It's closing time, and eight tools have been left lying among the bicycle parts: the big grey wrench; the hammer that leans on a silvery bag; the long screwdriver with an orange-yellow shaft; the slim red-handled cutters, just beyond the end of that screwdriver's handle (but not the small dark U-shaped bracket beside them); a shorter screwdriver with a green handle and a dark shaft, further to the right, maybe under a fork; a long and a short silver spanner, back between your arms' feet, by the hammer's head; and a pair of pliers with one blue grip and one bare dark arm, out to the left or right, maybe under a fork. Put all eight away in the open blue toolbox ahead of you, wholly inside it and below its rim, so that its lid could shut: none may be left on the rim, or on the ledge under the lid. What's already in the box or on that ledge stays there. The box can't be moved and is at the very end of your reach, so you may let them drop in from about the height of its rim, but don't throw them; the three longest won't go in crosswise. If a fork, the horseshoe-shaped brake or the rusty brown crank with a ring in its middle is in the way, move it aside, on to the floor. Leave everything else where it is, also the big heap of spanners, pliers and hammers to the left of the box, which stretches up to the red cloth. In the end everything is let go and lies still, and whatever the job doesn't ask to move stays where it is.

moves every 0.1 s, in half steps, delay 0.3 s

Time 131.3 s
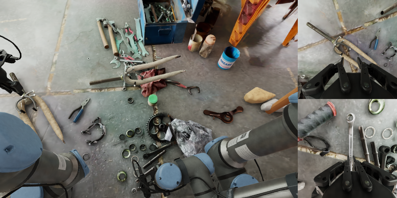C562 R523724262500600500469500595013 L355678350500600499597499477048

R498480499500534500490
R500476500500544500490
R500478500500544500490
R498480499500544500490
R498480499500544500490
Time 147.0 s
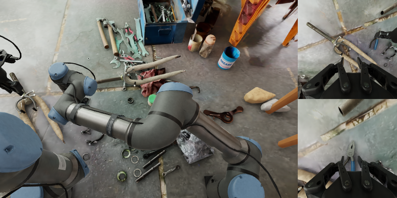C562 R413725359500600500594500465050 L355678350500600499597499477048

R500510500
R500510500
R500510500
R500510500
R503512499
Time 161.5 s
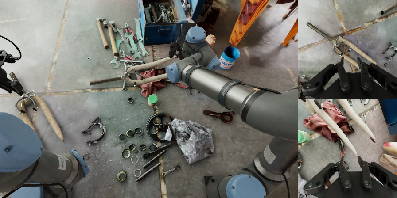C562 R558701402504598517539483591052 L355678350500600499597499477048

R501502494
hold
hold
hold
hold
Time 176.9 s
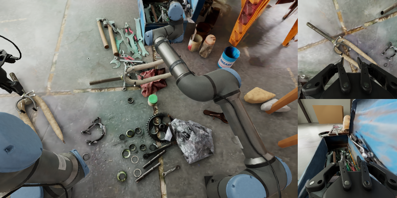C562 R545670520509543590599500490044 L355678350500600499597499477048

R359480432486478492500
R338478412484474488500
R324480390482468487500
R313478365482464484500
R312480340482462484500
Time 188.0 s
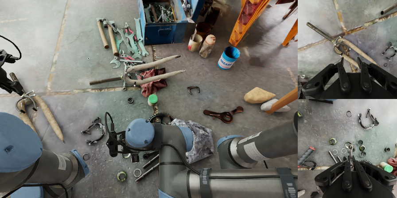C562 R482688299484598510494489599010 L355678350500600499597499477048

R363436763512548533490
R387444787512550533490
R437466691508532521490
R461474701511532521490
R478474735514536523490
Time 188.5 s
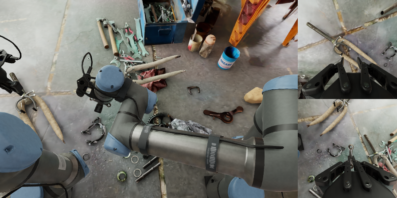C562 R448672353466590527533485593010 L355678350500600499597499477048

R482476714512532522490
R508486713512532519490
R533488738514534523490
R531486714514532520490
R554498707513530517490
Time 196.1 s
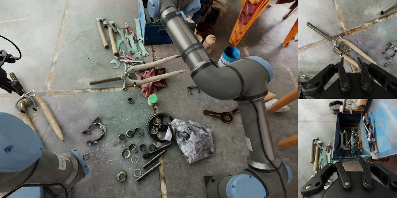C562 R532650487493582557599499513060 L355678350500600499597499477048

hold
hold
hold
hold
hold
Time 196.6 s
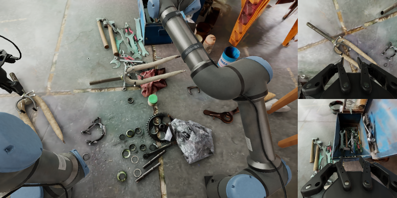C562 R532650487493582557599499513060 L355678350500600499597499477048

done
